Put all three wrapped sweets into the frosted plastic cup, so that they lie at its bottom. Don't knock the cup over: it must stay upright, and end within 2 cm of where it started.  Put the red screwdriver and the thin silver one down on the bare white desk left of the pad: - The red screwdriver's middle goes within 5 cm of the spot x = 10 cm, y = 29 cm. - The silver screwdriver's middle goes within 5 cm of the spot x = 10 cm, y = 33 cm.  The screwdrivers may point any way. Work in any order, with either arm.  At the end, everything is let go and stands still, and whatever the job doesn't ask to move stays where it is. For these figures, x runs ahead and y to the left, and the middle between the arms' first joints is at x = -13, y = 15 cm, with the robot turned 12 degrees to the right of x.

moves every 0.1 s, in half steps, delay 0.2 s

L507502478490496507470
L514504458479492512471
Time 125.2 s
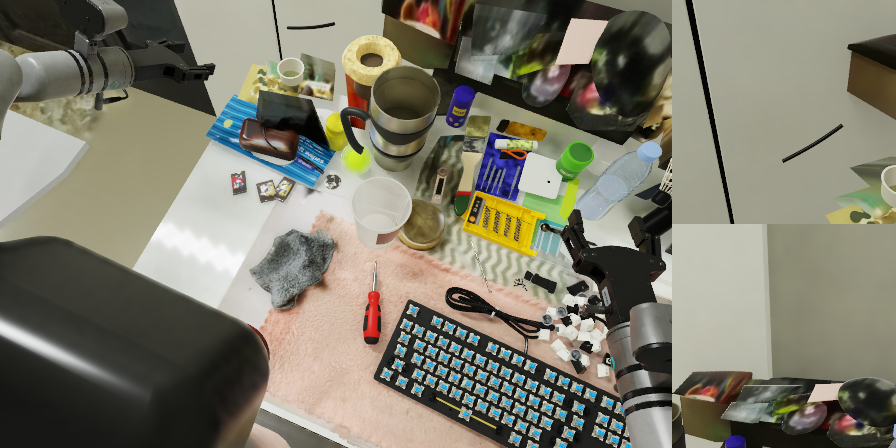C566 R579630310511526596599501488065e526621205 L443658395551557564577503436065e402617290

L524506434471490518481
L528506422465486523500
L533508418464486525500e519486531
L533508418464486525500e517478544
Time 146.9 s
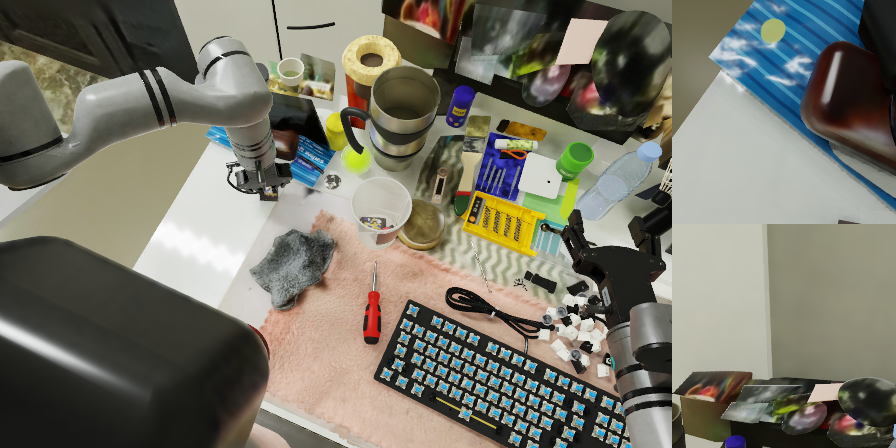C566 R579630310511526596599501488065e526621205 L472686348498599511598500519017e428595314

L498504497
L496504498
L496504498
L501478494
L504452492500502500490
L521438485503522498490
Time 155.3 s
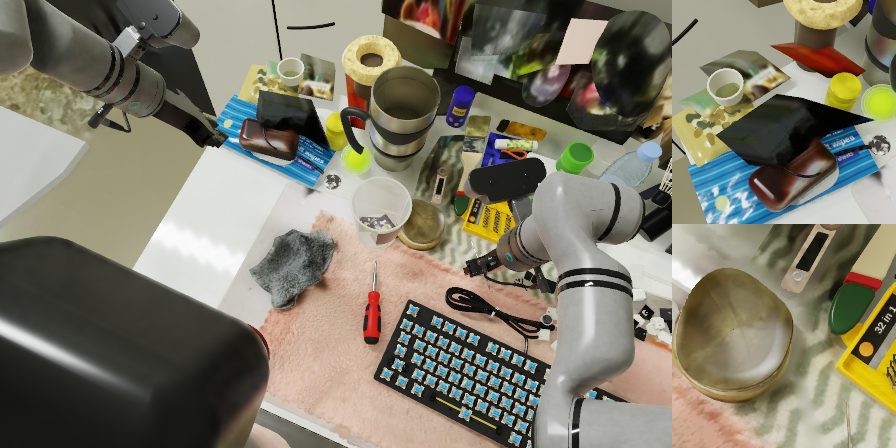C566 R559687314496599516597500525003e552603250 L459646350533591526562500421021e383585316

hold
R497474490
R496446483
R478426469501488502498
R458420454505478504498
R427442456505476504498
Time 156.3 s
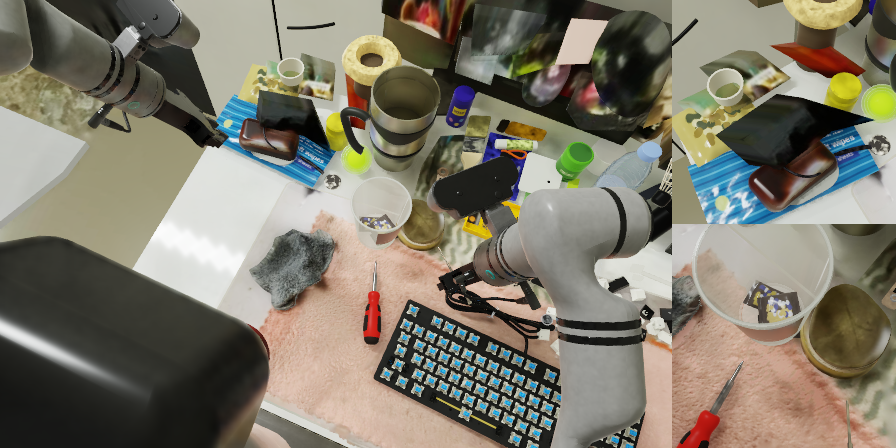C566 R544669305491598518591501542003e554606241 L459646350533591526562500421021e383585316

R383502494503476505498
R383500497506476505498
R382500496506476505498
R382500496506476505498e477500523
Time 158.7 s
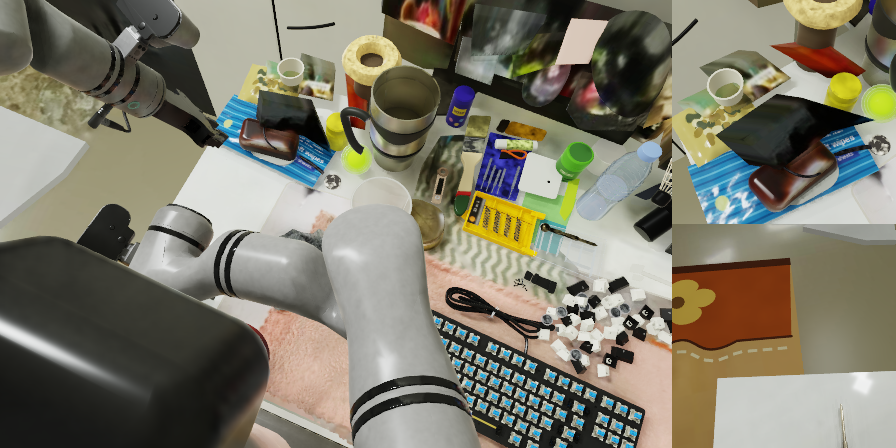C566 R436683303466593514540500592013e510588275 L459646350533591526562500421021e383585316

R501498504
hold
hold
R510472497
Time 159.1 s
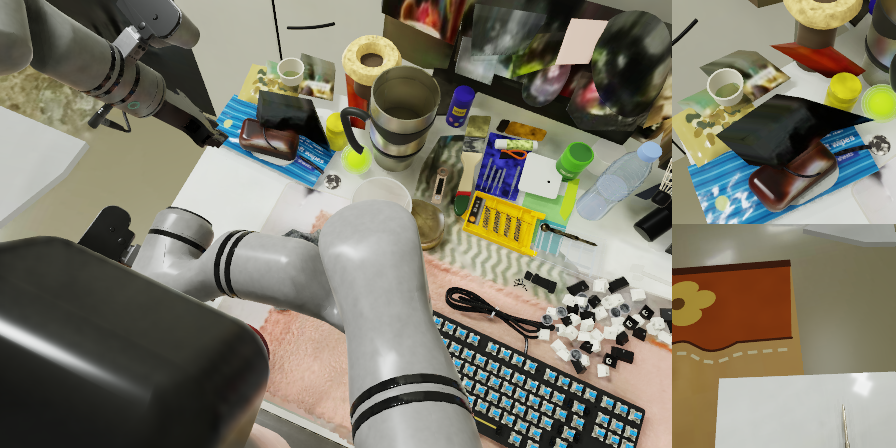C566 R435684303466593515540500592014e511587276 L459646350533591526562500421021e383585316

R523448494
R550438499499512498522
R573440500499524498522
R589458501500534497514e572462508
R598476504499542496500e568474499
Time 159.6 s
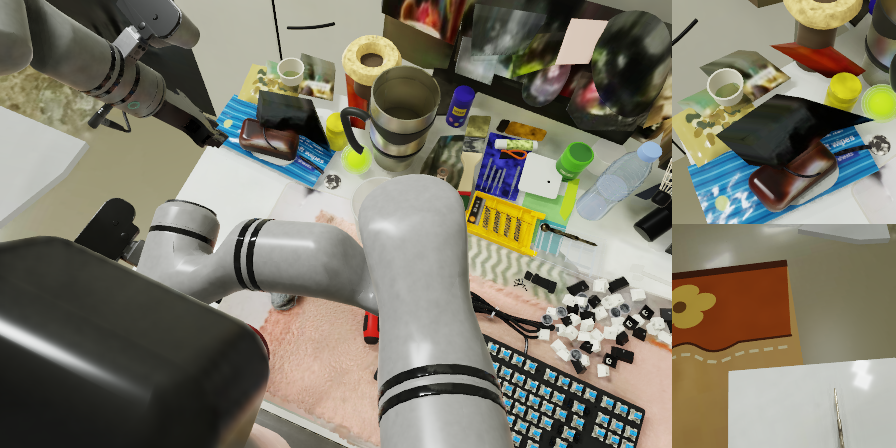C566 R440676300466593514543502590022e517582278 L459646350533591526562500421021e383585316

R600484503497544495500
R596488501498546497500
R601494497498546497500
R604496495497544495500
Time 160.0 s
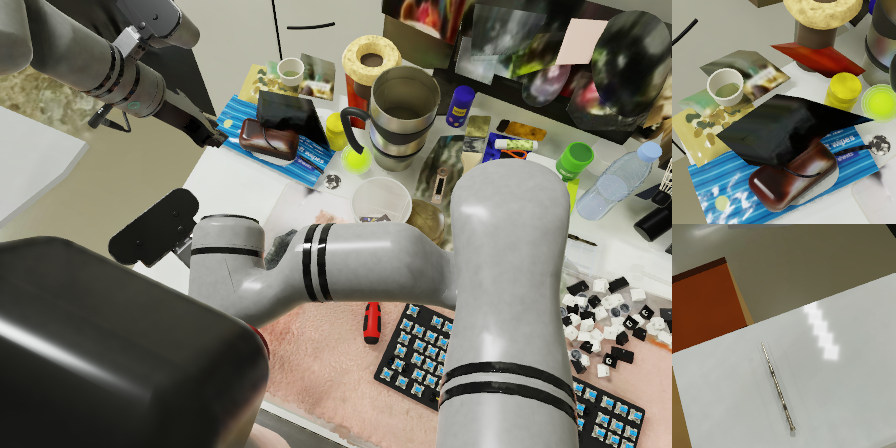C566 R460669299474594522571503571035e532577278 L459646350533591526562500421021e383585316

R611498495497546495500
R612498492498544497500e573522454
R613500491498544497500e571526448
R608502490496548498500
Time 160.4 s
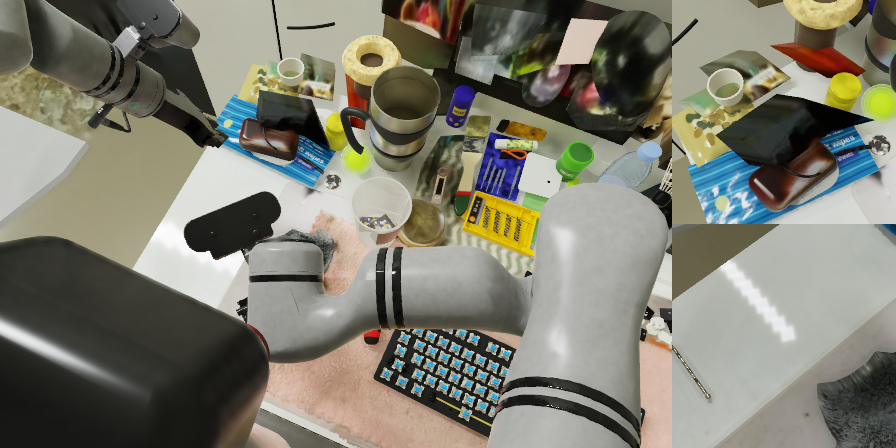C566 R481668298485595526590502544035e545578273 L459646350533591526562500421021e383585316

R606504491495548496500
R606504491495548496500
R586512490498540497500
R566520493498534497500e524524461
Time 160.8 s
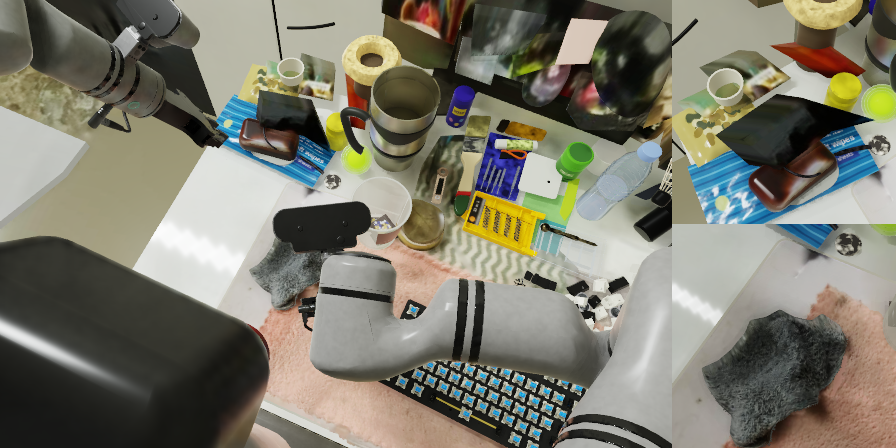C566 R503669295496596527599502511035e557581263 L459646350533591526562500421021e383585316

R535532495497518500500e511532467
R519540496
R505524497
R500506500
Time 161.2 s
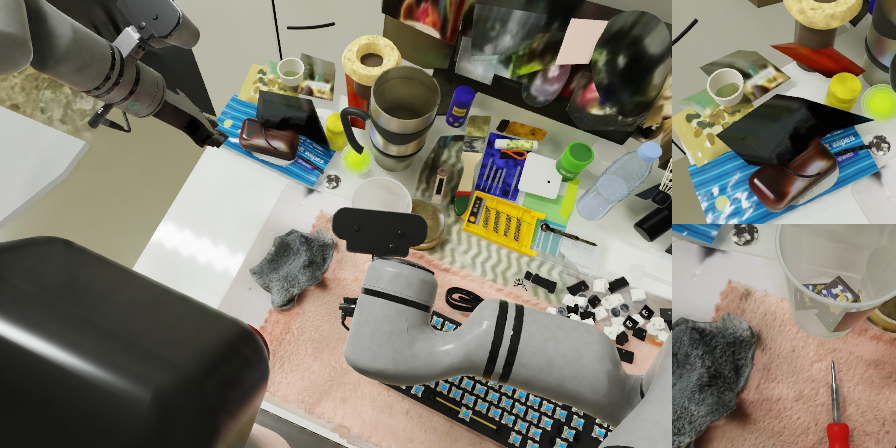C566 R515674294502597525600500492035e562584256 L459646350533591526562500421021e383585316

hold
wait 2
R498512501
R498524501
R498528497
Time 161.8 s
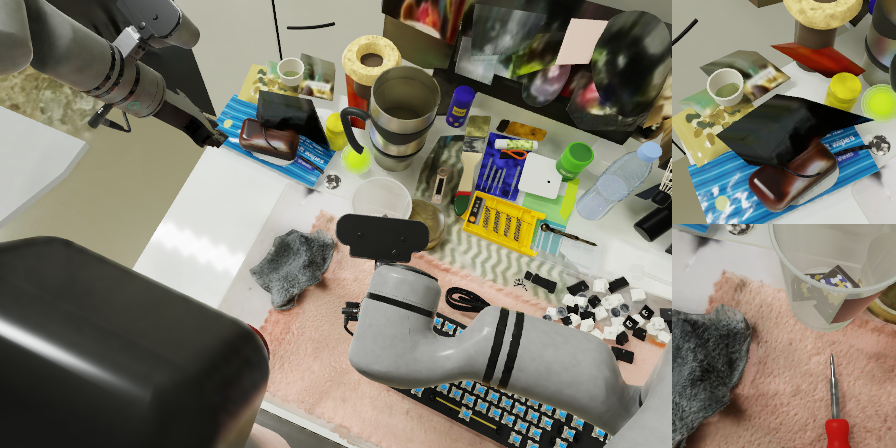C566 R515676294502597525600500491035e562586255 L459646350533591526562500421021e383585316

R496516498
R499512498
R500514500
R500516497
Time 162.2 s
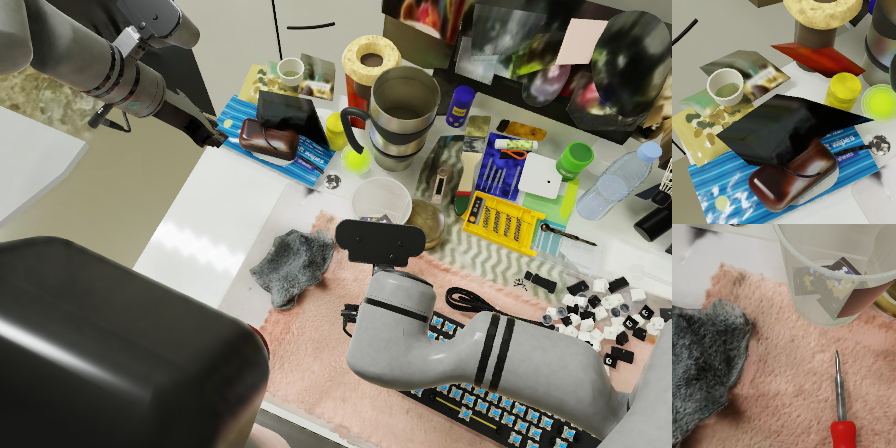C566 R515680294502597525600500492035e561588254 L459646350533591526562500421021e383585316

R498514497
R499516498
R499514498
R500506497500500500465
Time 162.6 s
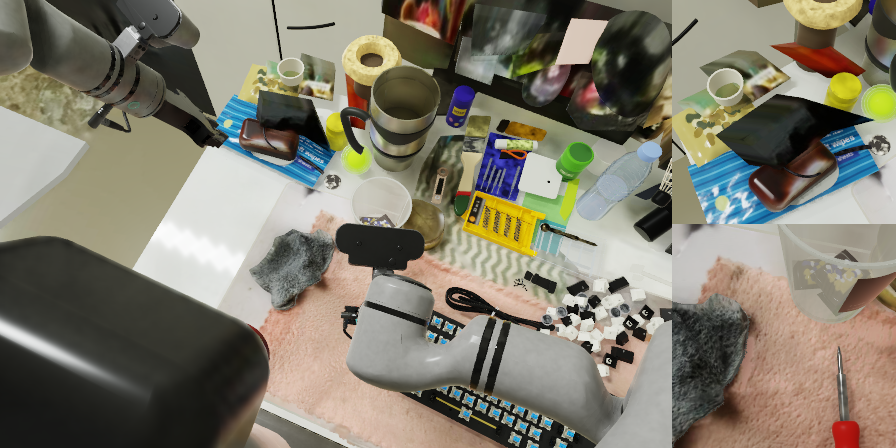C566 R515683294502597525600500491035e561590254 L459646350533591526562500421021e383585316

R499502498500498500465e500510490
R499502498500500500478e499510491
R499502498500502500479
R500500497500500500479
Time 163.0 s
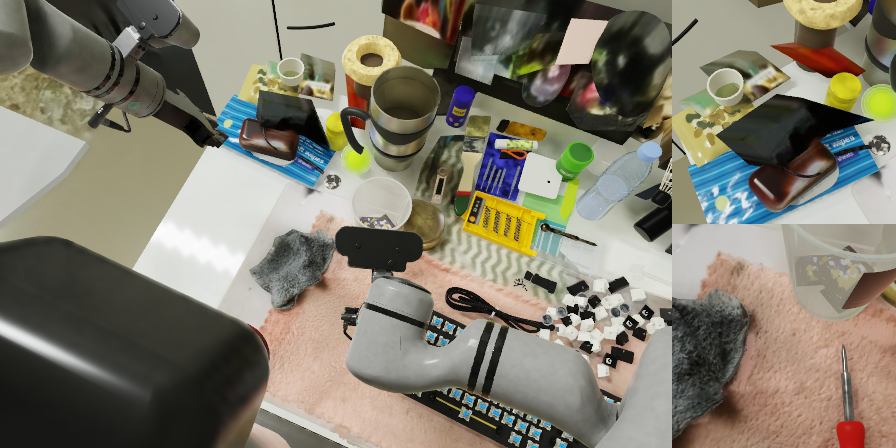C566 R515684294502597525600500492022e560591253 L459646350533591526562500421021e383585316

R500500497500500500479
R495476493
R491450491
R471442504500482500490
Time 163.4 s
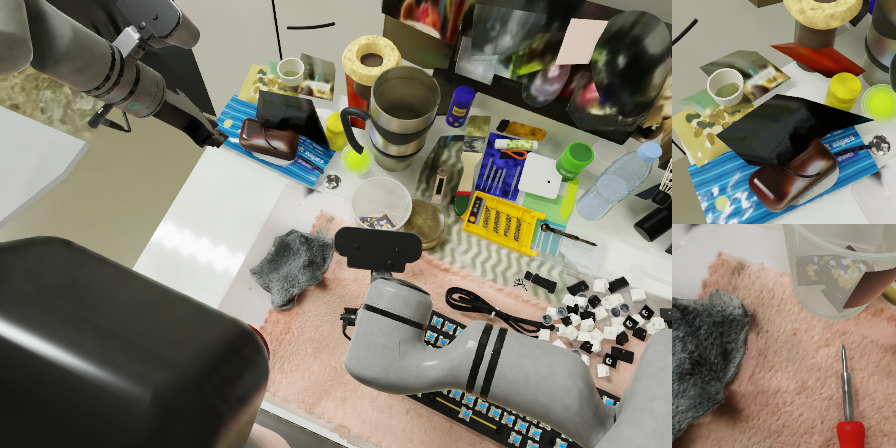C566 R515683294502597525600500492022e560591253 L459646350533591526562500421021e383585316

R455446512500466500490
R436458521503458500490
R433470523503456500490e469488536
R419482521501456502490e461498538
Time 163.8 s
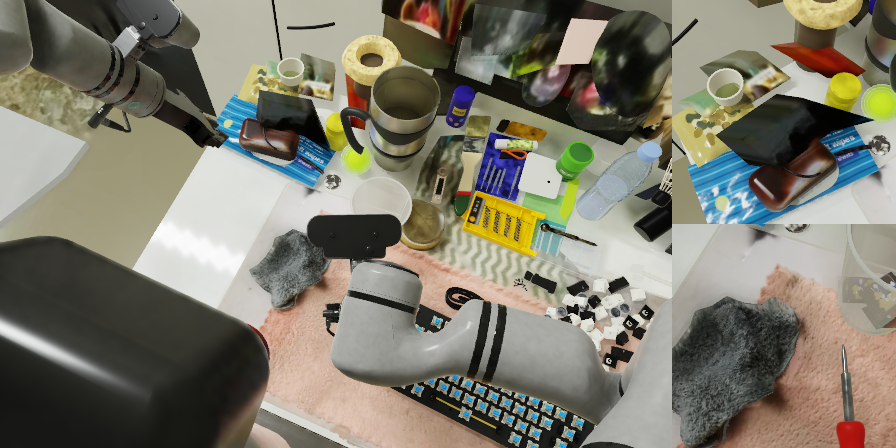C566 R507673294498597525600500508022e559586259 L459646350533591526562500421021e383585316

R415488518500458500490
R408494516501454502490
R404498517500454503490
R407504514498456501490
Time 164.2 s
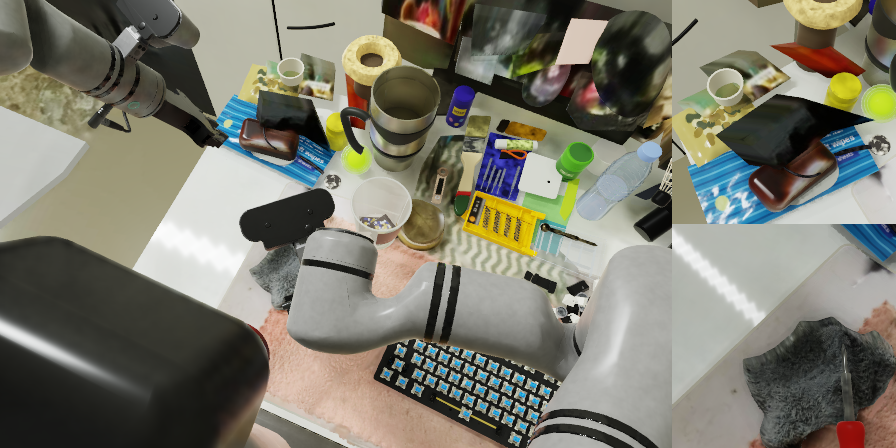C566 R492670299490597524591500540022e551584267 L459646350533591526562500421021e383585316

R407504514501456502490e438508527
R406504513501456502490e436510523
R404504509500456503490
R405510511500456503490
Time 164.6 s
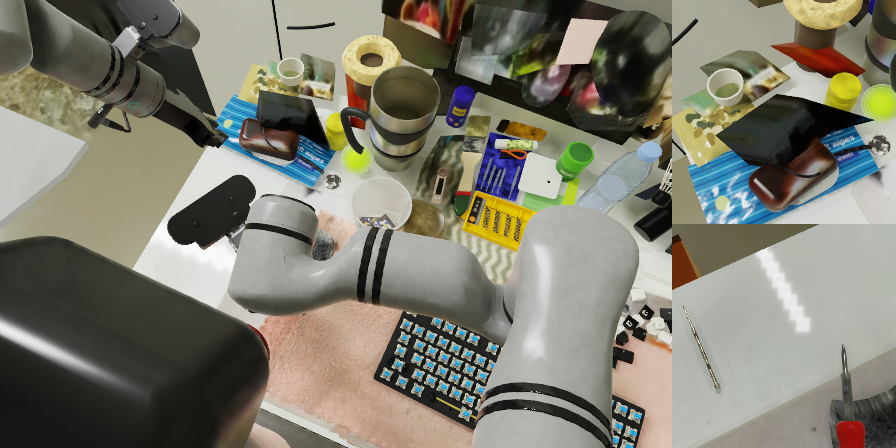C566 R473670303482596520573500568022e538584273 L459646350533591526562500421021e383585316

R406516513498456501490
R417532515498472501490
R426546516498488501490
R454544508
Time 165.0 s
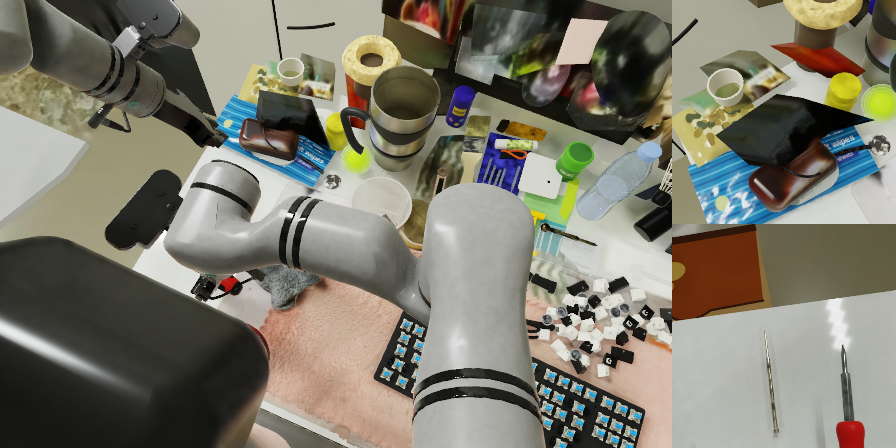C566 R455673306477596513548500588022e524584277 L459646350533591526562500421021e383585316

R471534501
R487526499e481494501
R493522497e488490504
R498510501501500502518
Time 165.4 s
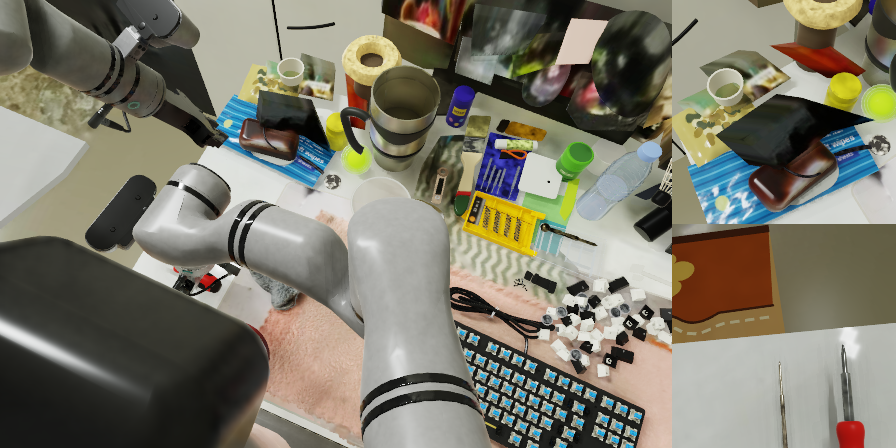C566 R447682308476596511545501589022e512587276 L459646350533591526562500421021e383585316

R501504502503500500518
R500500500500500500515
Re498490504
hold
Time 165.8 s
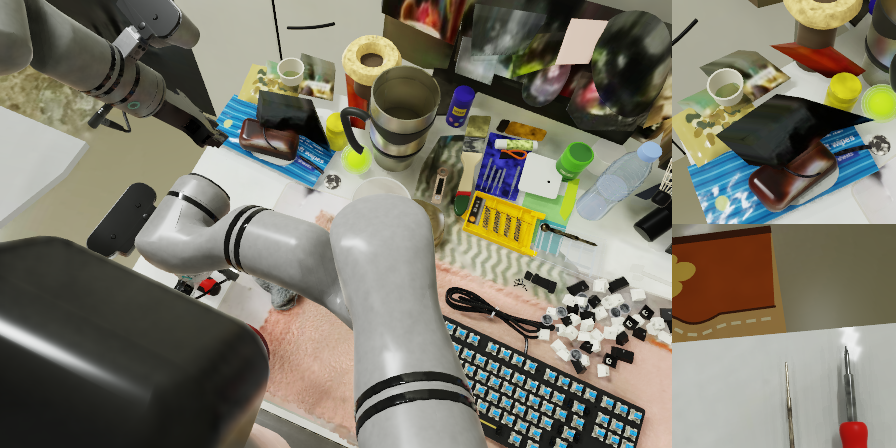C566 R447684308475596512544500590037e511586277 L459646350533591526562500421021e383585316

hold
hold
hold
R506478498
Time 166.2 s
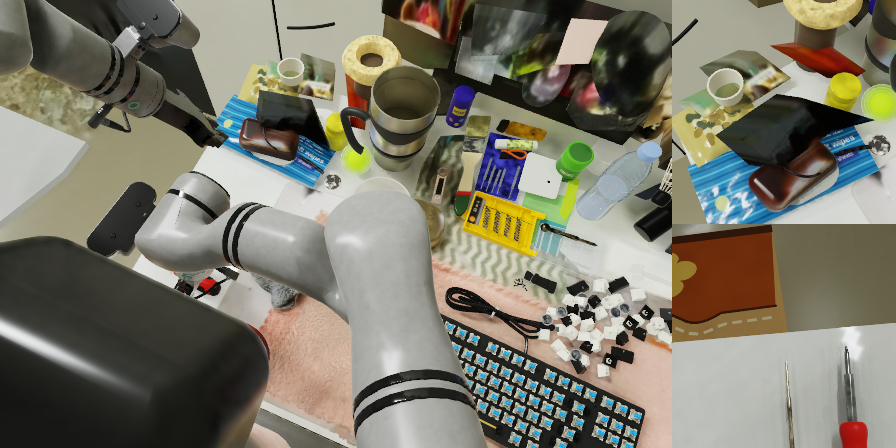C566 R447684308476596511544501590038e511585277 L459646350533591526562500421021e383585316

R511456495
R530434494
R545422490503502500500
R566432490506506508500
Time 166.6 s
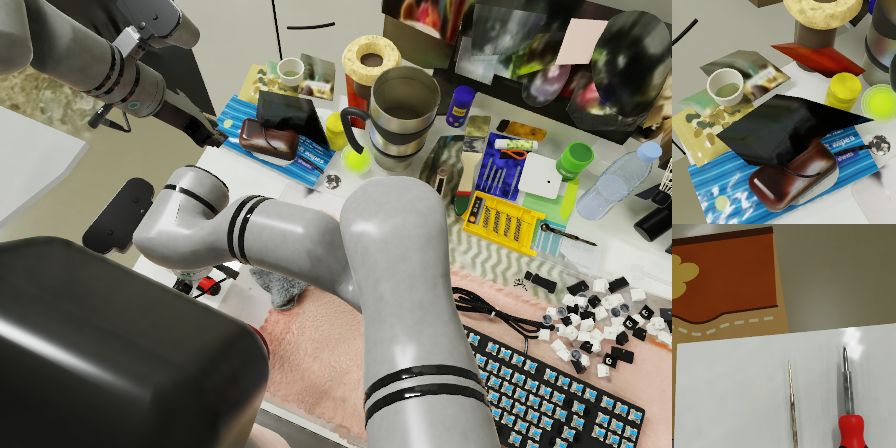C566 R448678306475596511545501590038e516582278 L459646350533591526562500421021e383585316

R581446487509508513500
R594460485508510511500e627476469
R592462484508510511500
R578470489507510510500
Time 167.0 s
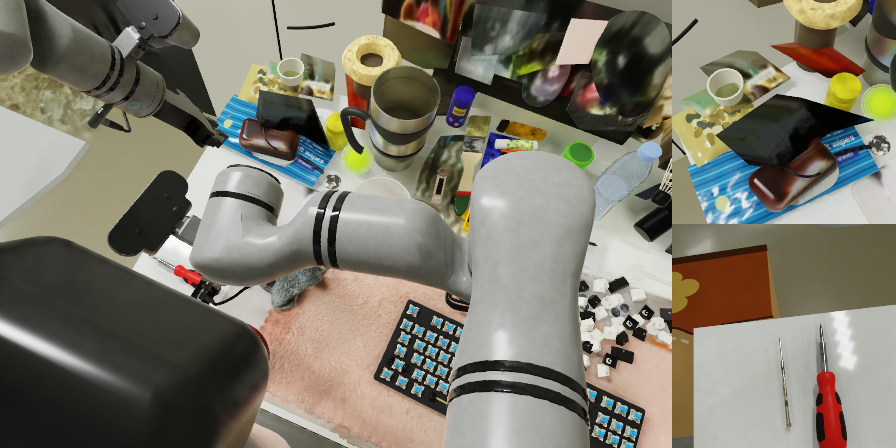C566 R460665302470594515548501588038e535575278 L459645350533591526562500421021e383585316

R563478492506508508500
R535490497503504505500
R514498500
hold
